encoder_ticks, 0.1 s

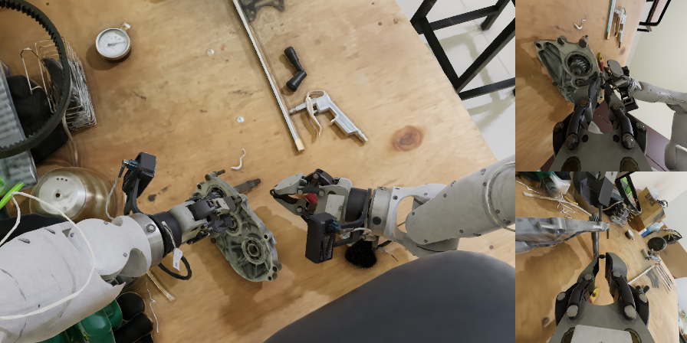R joints -13 -43 -49 -96 -47 41 -33, 375 -99 75, 62 76 -20, 69 -41 60, 10. L joints -26 -83 72 -96 -102 -32 -11, 380 -9 125, 10 -77 -63, 11 -62 77, 7. Camera 194 28 1017, 23 -11 -97, -44 -90 0
1903,1557,1487,958,1511,2511,1669,10,1757,1109,2865,951,887,1689,1917,7

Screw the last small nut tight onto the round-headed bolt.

1888,1536,1502,997,1521,2488,1646,0,1763,1106,2860,955,882,1694,1921,0
